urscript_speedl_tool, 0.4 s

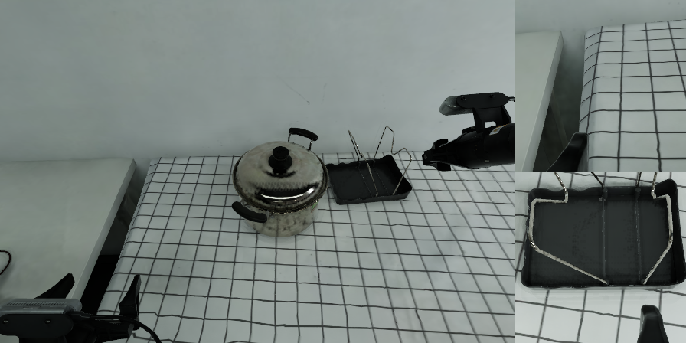R 344 374 380, -5 78 63, 100 -1 8, 45. L -267 431 167, -4 30 95, 99 11 1, 100. Camera 595, -3 73 69, 100 4 0

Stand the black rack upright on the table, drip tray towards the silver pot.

speedl(in_tool([0.012, 0.007, 0.024, 0.04, -0.04, 0.00]), a=5) # right
rq_move(141) # right
speedl(in_tool([0.000, 0.000, 0.000, 0.00, 0.00, 0.00]), a=5) # left
rq_move(0) # left
